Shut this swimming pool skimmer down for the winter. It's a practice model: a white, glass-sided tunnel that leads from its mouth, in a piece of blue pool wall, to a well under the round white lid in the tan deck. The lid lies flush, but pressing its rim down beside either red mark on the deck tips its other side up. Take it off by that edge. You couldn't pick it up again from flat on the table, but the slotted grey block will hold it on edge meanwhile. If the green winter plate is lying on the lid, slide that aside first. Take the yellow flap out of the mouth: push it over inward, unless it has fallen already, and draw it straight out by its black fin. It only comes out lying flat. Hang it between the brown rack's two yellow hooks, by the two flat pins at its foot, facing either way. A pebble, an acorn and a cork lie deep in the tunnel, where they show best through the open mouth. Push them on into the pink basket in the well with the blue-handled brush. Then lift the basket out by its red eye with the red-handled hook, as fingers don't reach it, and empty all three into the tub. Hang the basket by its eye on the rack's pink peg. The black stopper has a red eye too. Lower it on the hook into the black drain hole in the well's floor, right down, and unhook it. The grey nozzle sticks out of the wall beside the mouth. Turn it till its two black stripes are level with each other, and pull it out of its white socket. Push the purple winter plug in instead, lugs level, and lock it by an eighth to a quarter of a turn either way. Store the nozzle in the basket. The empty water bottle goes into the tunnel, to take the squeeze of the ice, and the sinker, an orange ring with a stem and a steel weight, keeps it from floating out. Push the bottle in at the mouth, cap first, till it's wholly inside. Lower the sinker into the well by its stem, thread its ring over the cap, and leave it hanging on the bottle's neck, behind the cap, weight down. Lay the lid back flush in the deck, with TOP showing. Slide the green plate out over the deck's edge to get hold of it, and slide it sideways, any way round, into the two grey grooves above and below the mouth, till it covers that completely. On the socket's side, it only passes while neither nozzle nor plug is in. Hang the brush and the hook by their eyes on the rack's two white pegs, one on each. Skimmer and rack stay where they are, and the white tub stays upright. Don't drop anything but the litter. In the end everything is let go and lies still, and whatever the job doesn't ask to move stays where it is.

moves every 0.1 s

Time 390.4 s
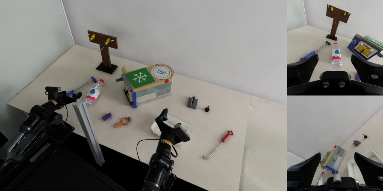C548 R533688387529506596561576477100 L401709443535536587593474473100

R495494511495495497488
R490488522489491494488
R487483531486488491481
R487481536487487488487
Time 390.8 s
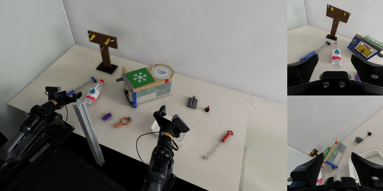C548 R529685394518517597566571475078 L401709443535536587593474473100

R490486528491491490494
R491488530492492491486
R490488534492492490486
R490488534493492490494
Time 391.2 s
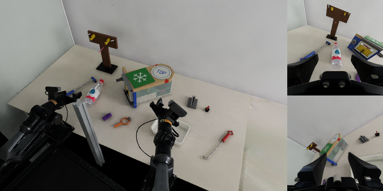C548 R524682404509527596575562475062 L401709443535536587593474473100

R489488535494492490485
R487490538493491490485
R486490540493491490494
R485492541493491490486
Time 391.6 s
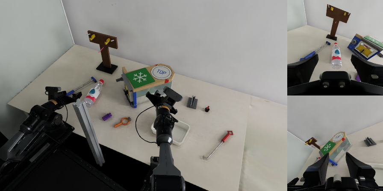C548 R520679416502534594582552479044 L401709443535536587593474473100

R484495541492490490486
R483498541492490490493
R488499529494493493500
R488500529495494494486
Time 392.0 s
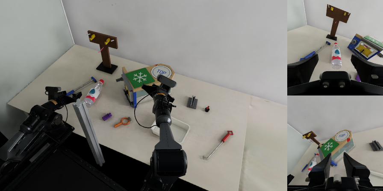C548 R515680429496543590589542483030 L401709443535536587593474473100

R486500533494493493486
R484499539493492492493
R489500528495494494500
R489501528495494494488
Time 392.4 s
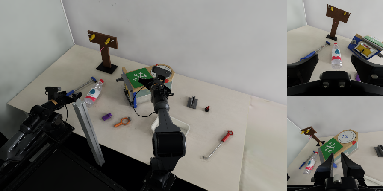C548 R511680439493550587593535488016 L401709443535536587593474473100

R486502533495493493488
R483502539494491492500
R488501528496493493500
R488502528496493493494
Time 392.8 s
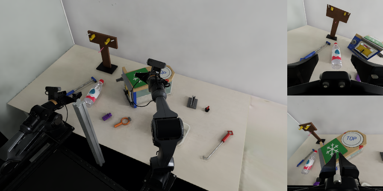C548 R506680450489555583595529493003 L401709443535536587593474473100

R486503532496493492494
R483503539495492491500
R488503527496494493500
R488504527496494493500
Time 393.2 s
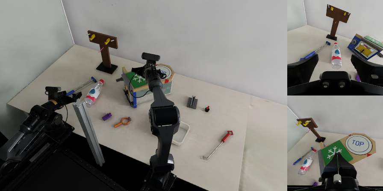C548 R501682460487560579598522499000 L401709443535536587593474473100

R485505531496493492500
R482505537495492491500
R487504526497494493500
R487505525497494492500
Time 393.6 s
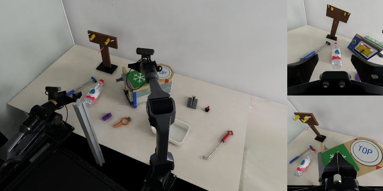C548 R496684470486565575599515506000 L401709443535536587593474473100

R486506529497494491500
R484506531497493491500
R487506525497494493500
R489505520498495493500
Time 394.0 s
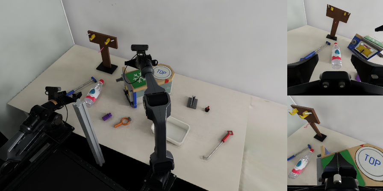C548 R490686479486569571599507512000 L401709443535536587593474473100

R491504517498496494500
R492503515499497494500
R494503512499497495500
R495503510499497496500
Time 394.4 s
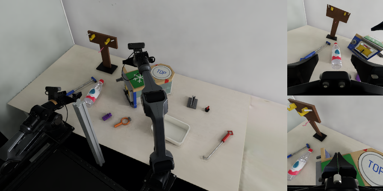C548 R487688484487571570599503516000 L401709443535536587593474473100

R496502509500498497500
R496502509500498497500
R496501508500498497500
R496501508500498496500
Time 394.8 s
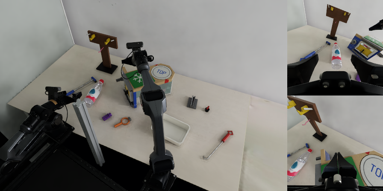C548 R486689486487571569598501518000 L401709443535536587593474473100

R497501506500498497500
R499500504
R500499502
R501498502
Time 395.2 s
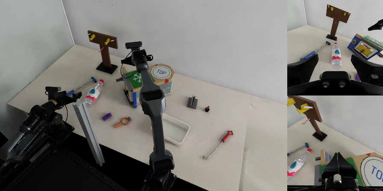C548 R485689487487572568598499519000 L401709443535536587593474473100

R501498502
R500499502
R500499501
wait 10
R502515502
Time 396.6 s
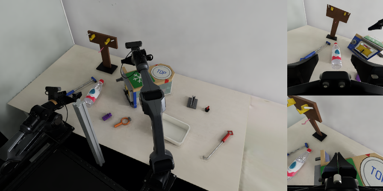C548 R485689488488572569598499519000 L401709443535536587593474473100

R504530504500501500500
R504527503
R503523502
R503520502
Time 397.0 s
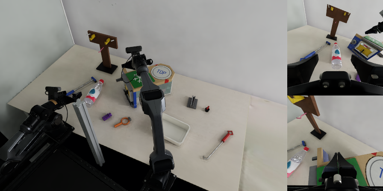C548 R485698488488572568598498520000 L401709443535536587593474473100

R503518502
R503516502
R503511502
R503506501
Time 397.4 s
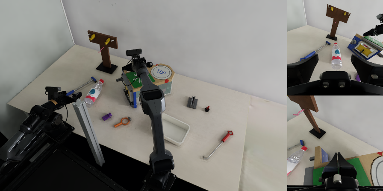C548 R485702488488572568598498520000 L401709443535536587593474473100

R507503493
R510501485
R513499477
R515501472
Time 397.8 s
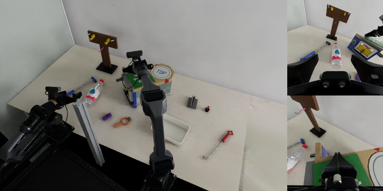C548 R487702483488571569598497520000 L401709443535536587593474473100

R513503478
R511504481
R510504482
R510505481498502501500
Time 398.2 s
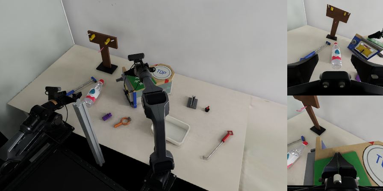C548 R489701478488570570598497520000 L401709443535536587593474473100

R509505483498502501500
R507505488498502502500
R506505492498502502500
R506505495
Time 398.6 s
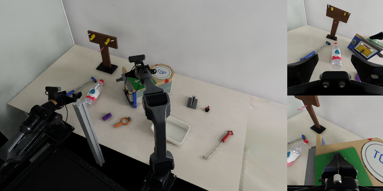C548 R490701475488570570598497520000 L401709443535536587593474473100

R505504496
R505504496
R504497497
R504490498
R504491498
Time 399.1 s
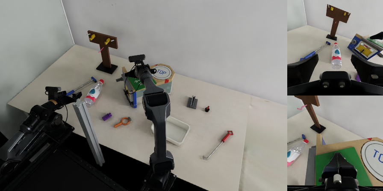C548 R490701474488572569598497520000 L401709443535536587593474473100

R503493499
R504495499
R504496499
R503496499
R503496499
R504496500
R503496499
R503496499
R503496499
R503496499
R503496499
R503496500
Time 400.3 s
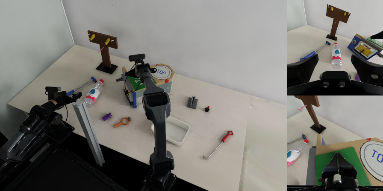C548 R490700474488572568598497520000 L401709443535536587593474473100

R503497500
R502498500
R501498500
R501498500
R500498500
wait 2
R499484502
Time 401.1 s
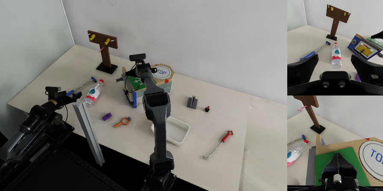C548 R491699474488572568598498519000 L401709443535536587593474473100

R498470503
R497472509
R496483512
R496494513
